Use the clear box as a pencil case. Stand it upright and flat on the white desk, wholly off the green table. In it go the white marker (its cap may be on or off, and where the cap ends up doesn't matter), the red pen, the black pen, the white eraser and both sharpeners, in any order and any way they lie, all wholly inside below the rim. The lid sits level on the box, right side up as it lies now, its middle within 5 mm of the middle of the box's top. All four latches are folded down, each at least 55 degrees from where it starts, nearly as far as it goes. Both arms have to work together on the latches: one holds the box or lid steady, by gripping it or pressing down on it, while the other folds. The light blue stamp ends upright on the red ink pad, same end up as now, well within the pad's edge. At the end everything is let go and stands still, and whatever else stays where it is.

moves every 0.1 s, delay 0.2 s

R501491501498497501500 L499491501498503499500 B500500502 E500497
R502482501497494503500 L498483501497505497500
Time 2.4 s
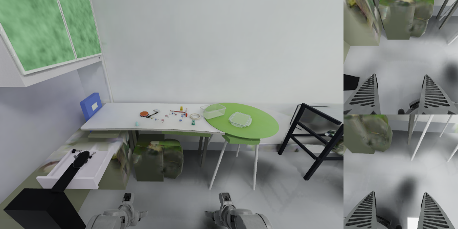C530 R557712344495587549600503505119e547607229 L450710350504589546600497497119e431606229 E500530

R505464505495490505488 L496466505495510495489
R508453506492486506489 L493456505492513494489
R514444510492484507487 L487447509491515494488
R515442510492483507492 L486444510491516494492
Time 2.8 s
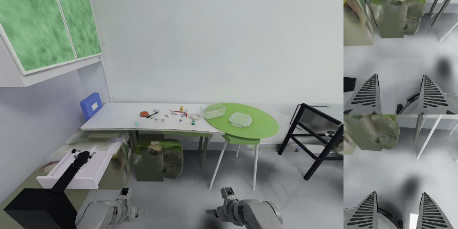C530 R556702344484589542598510515109e557607233 L451701350515591539599490487110e422604234 E500530

R518441510491483505488 L485443510491516494488
R522435506488481506492e617430567 L478437506489518494492e412401569
R531421506486480505488e608415575 L469425507487519495489e425387574
R540411511487482504491e589407574 L461417511487518496492e444384572
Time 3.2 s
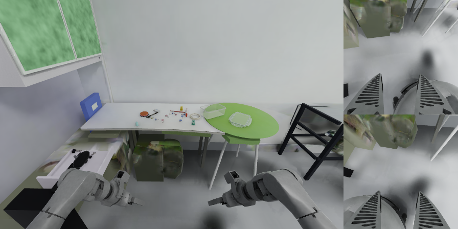C530 R554686346466589528591524534092e583601248 L454684350532592525592476469092e400590251 E500530

R538409519493492496486e565407561 L457413519493508504486e464391555
R519414522499501489490e539420547 L469416523499500509490e481406537
R497419512501504484485e521434541 L482421513500496515485e491419529
R487413507501507480489e513435542 L486416511502493520489e497426526
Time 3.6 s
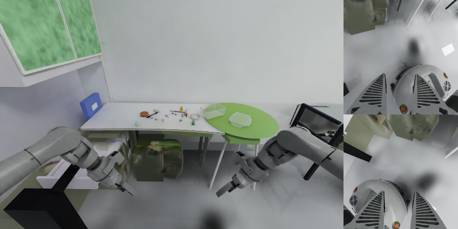C530 R558661345458591507582534547072e610576269 L450660348539592503584466457073e383557273 E500530

R482409502501508478486e510426544 L490414506502492522486e502430525
R481402499500510475491e508394550 L491408503502491524492e506419527
R490408497499511476493e506383547 L489414502501491522493e509412524
R502414498500512477500e501381540 L485420503502491520500e512410519
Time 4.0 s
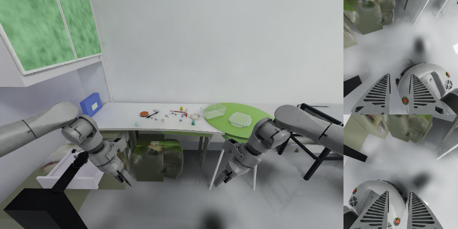C530 R550646347468595508586525545051e613561279 L450645350525597503589478459051e382538282 E500530

R514431498500511480500e501403527 L483436506503492515500e508430509
R521447501501510485500e501427515 L485453508503494509500e505452502
R518462508503507490500e501454506 L492469514504497504500e502476498
R504476516505501497500 L498487509503499501500
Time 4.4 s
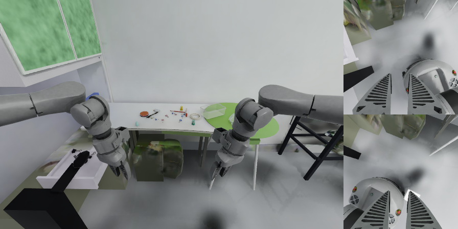C530 R546631343485599506591512539046e614540290 L448629348508600503594493465046e384519288 E500530

R498494504 L501497502
hold
hold
hold
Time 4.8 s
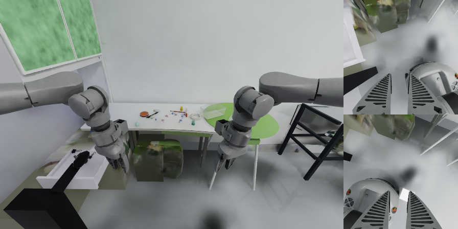C530 R549623346491599510593505536046e614530292 L447624350506600506594496467046e385514288 E500530

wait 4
B505499500
B510497500
B514496500
B518495500
B520494500
B521494500
B521493500
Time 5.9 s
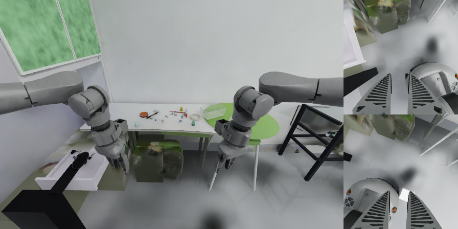C530 R553626350491599510593505537046e618533296 L451626355506600506594497467046e389517292 E500530

B521493500
B521493500
B521493500
B521493500
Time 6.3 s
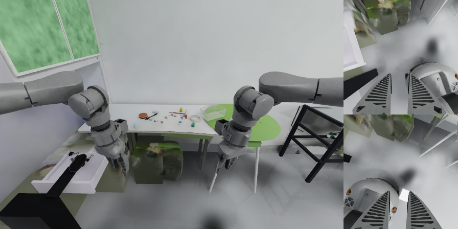C530 R552626350491599510593505537046e617533295 L450626354506600506594497467046e388517291 E500530

B521493500
B521493500
B521493500
B521494500
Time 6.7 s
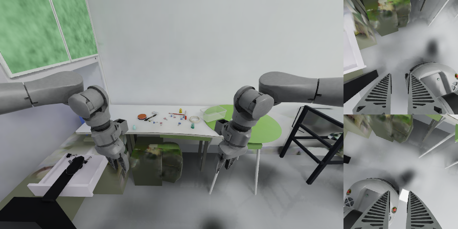C530 R553627348491599509593505537046e619534294 L451627352506600506595497468046e390518288 E500530

B521494500
B521494500
B522493500
B522493500
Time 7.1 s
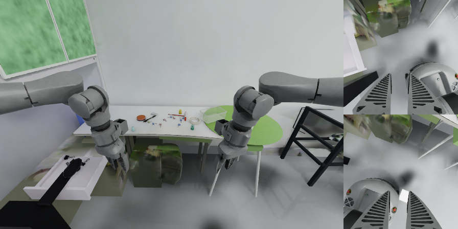C530 R557626351490599509593505537046e623533297 L455627354506600506595497468046e394517290 E500530

B522493500
B521493500
B521493500
B521493500
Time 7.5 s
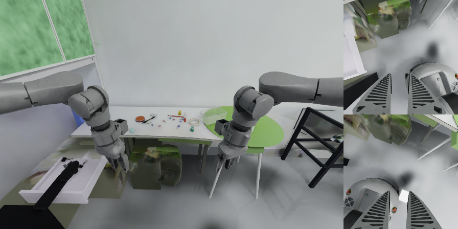C530 R553624350491599510593505537046e619531296 L451625354506600506595497468046e390515291 E500530

B521493500
B521493500
B521493500
B521493500
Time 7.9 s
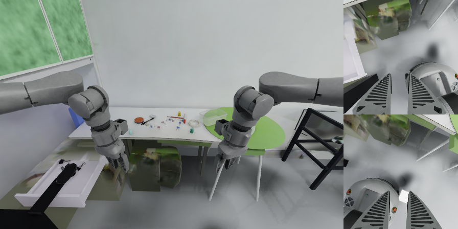C530 R553628350490599509593505538046e619535296 L452629353506600506595497468046e390519290 E500530

B521493500
B521493500
B521493500
B521493500
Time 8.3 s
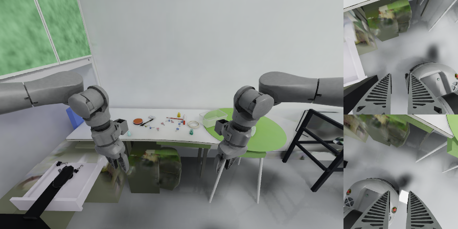C530 R553625347491599510593505537046e618532293 L451626351506600506594496467046e389516288 E500530

B521494500
B521494500
B521494500
B521493500
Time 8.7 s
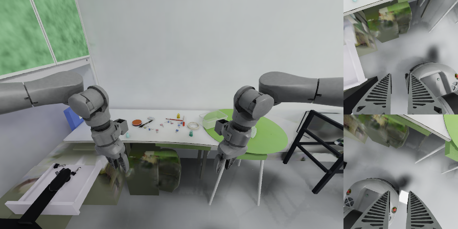C530 R555626351491599510593505537046e620533296 L453626355506600506594496467046e391517292 E500530

B521493500
B521493500
B521493500
B521493500
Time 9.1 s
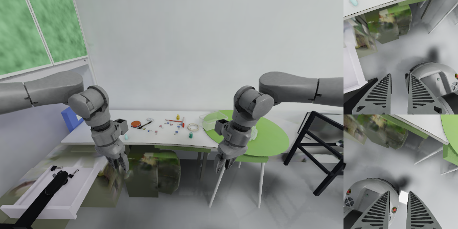C529 R551624349491599509593505537046e616531294 L449625353506600506595496468046e387515289 E500530

B521493500
B521493500
B521493500
B521493500
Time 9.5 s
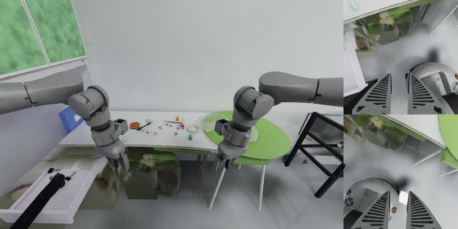C530 R554628350491599509593505537046e620535296 L452629354506600506595496468046e391519290 E500530

B521493500
B521493500
B521493500
B521493500
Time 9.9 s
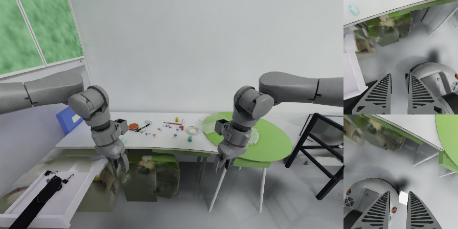C531 R556630349490599509592505538046e622537296 L455630353506600506595496468046e394521289 E500530

B521494500
B522494500
B522494500
B522493500
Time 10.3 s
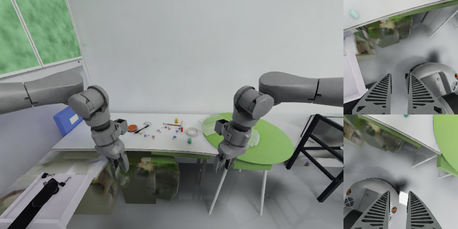C530 R556627348490599509592505538046e622534295 L454627351506600506595496469046e393518287 E500530

B521493500
B521493500
B521493500
B521493500
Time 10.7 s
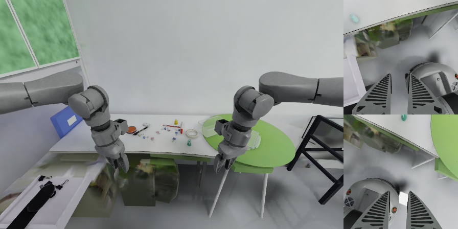C530 R553625349490599509593505537046e618532295 L451625352506600506595496468046e390516289 E500530

B521493500
B521493500
B521493500
B521493500
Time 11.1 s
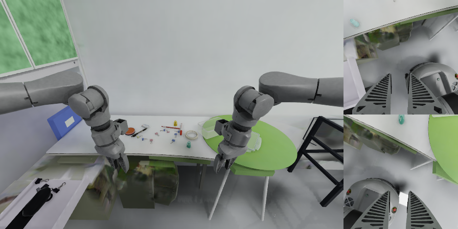C529 R554623350491599509593505537046e620530296 L452624354506600506595496468046e391514290 E500530

B521493500
B521493500
B521493500
B521493500
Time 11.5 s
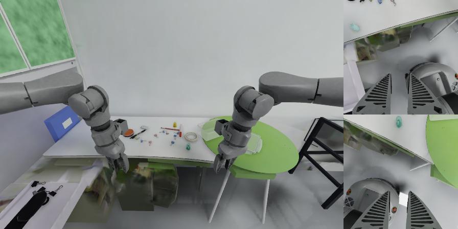C530 R556627349491599510593505536046e621534295 L454628354506600506594496467046e392518291 E500530

B521494500
B521494500
B521494500
B521493500
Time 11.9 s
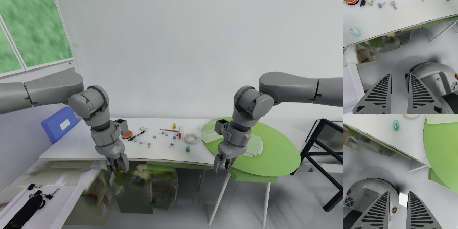C530 R553627349491599510593505537046e619534294 L452627353506600506594496467046e390518290 E500530

B521493500
B521493500
B521493500
B521493500
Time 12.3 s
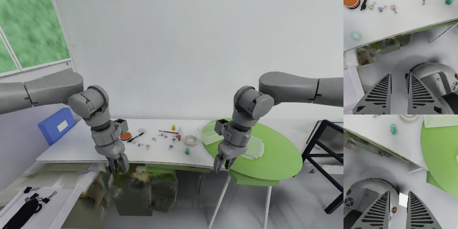C530 R554627349490599509593505538046e620534295 L452628353506600506595496468046e391518289 E500530

B521493500
B521493500
B521493500
B521493500
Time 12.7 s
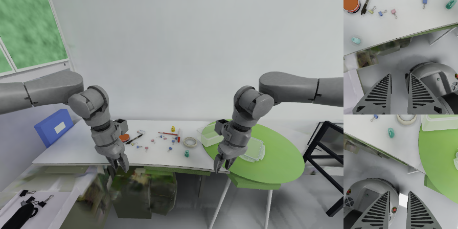C529 R548623351491599509593505537046e614530297 L446624355506600506595496468046e385514292 E500530

B521493500
B521493500
B521493500
B522494500
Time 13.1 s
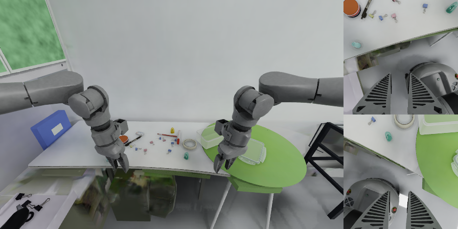C530 R553627350490599509593505537046e619534296 L452628354506600506595496468046e390518290 E500530

B522494500
B522494500
B521493500
B521493500
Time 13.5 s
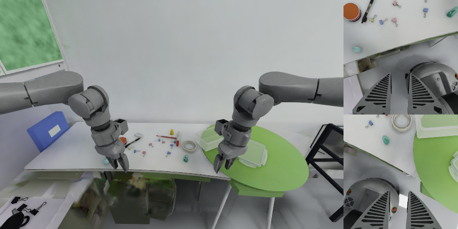C529 R553624350491599509593505537046e619531296 L451625354506600506595496468046e390515291 E500530

B521493500
B521493500
B521493500
B521493500
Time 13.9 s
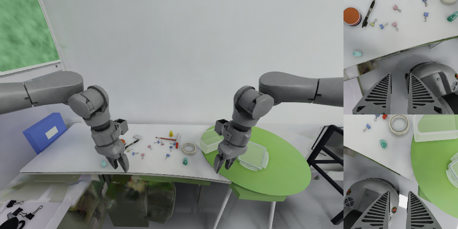C530 R552628351490599509593505537046e618535296 L450629354506600506595496468046e389519290 E500530

B521493500
B521493500
B521493500
B521493500
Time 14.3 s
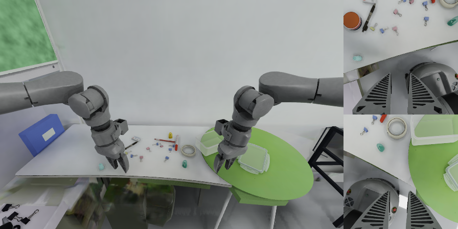C531 R554630348491599510593505537046e619537294 L452631353506600506594496467046e390521289 E500530

B521493500
B521494500
B521494500
B521494500
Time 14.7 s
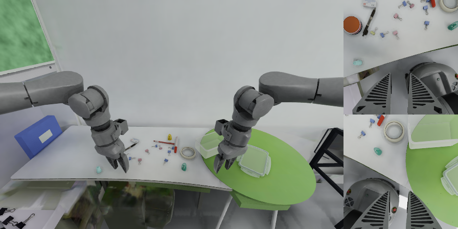C530 R552626350491599509593505537046e617533296 L450626354506600506595496468046e389517290 E500530

B521493500
B521493500
B521493500
B521493500
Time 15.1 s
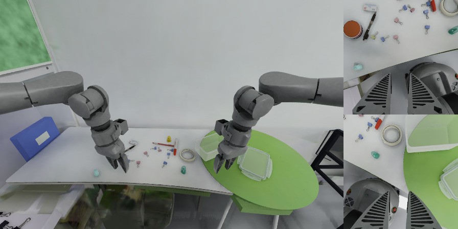C530 R552631352491599510593505537046e617538297 L450632356506600506594496467046e388522293 E500530

B521493500
B521493500
B521493500
B521493500
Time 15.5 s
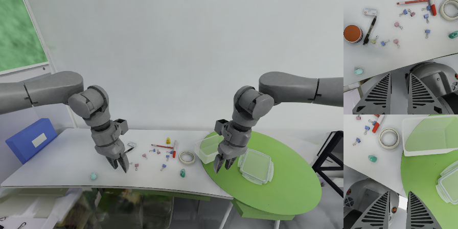C529 R552630351491599510593505537046e618537296 L451631355506600506594496467046e389521292 E500530

B521493500
B521493500
B521493500
B521493500
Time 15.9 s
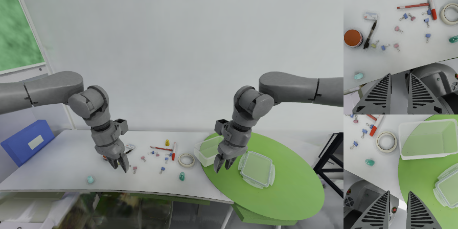C529 R554625350491599510593505536046e619532295 L453626356506600506594496466046e390516293 E500530

B522494500
B522494500
B522494500
B521493500
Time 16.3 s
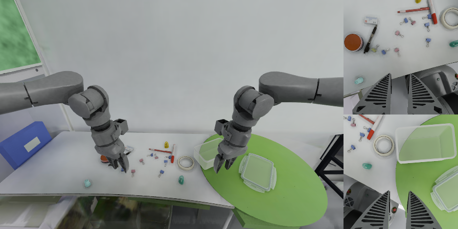C530 R553628348491599510593505537046e619535294 L452629353506600506594496467046e390519289 E500530

B521493500
B521493500
B521493500
B521493500
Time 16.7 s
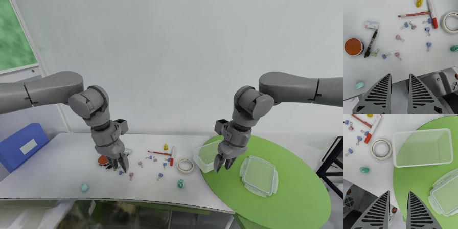C529 R555624350491599509593505537046e620531296 L453625354506600506595496468046e391515290 E500530

B521493500
B521493500
B521493500
B521493500
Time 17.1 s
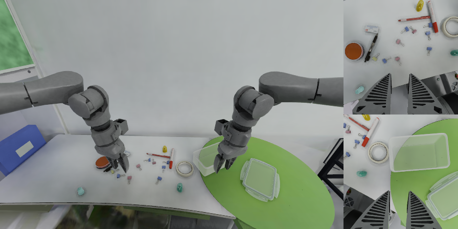C530 R552627350491599510593505536046e617534296 L451627355506600506594496467046e388518292 E500530

B521493500
B516495500
B512496500
B507497500
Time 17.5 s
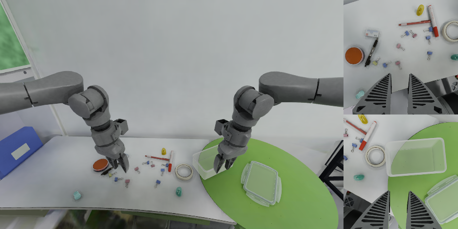C531 R555631347491599510593505537046e620538293 L453632352506600506594496467046e391522288 E500530

hold
hold
hold
hold
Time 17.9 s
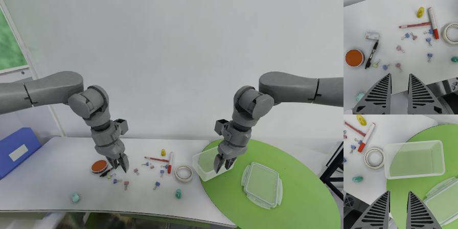C530 R553626348491599510593505537046e619533294 L452627353506600506594496467046e390517289 E500533

E500640
E500640
E500596
E500525
hold
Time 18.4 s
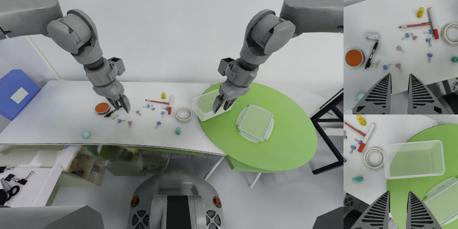C551 R553620351491599509593505537046e618527296 L451620355506600506595496468046e389511291 E500553

hold
R492501498501497501500 L491503497
R484502496501494501500 L483505495499501500500
R468504492502488502500 L467511490497502501500
R457506489503483502500e487491515 L454515487496502501500e491498484
